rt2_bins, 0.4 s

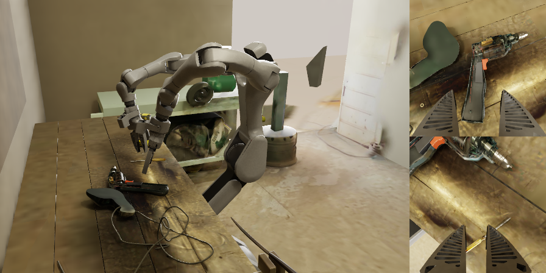R 251 -245 93, -17 15 -97, 62 -75 -23, 45. L 259 51 129, 29 -10 -95, -32 -95 0, 99. Base. Camera 420 1593 829, -25 -90 -34, -96 27 0

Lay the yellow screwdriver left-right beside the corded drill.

0 126 130 115 127 105 97 160 128 128 129 128 128 128 43 128 128 128
